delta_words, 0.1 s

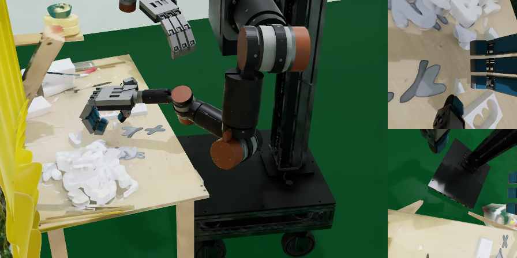R -73 959 2027, 3 99 14, -3 -13 99, 139, tips -101 -33 150, -163 -199 128, -133 -217 126, -103 -233 125. L -272 1085 1636, 2 100 -2, -93 1 -38, 28, tips -100 67 134, -95 108 131, -68 123 129, -39 133 121. Base. Camera 1107, 0 56 83, 100 0 0

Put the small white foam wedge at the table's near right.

R tipaway 0 open 2t500499500i500500500m501501501r501501500 L down 4 near 1 tipaway 0 open 1t501501500i500500500m500500500r500499499 B500500500
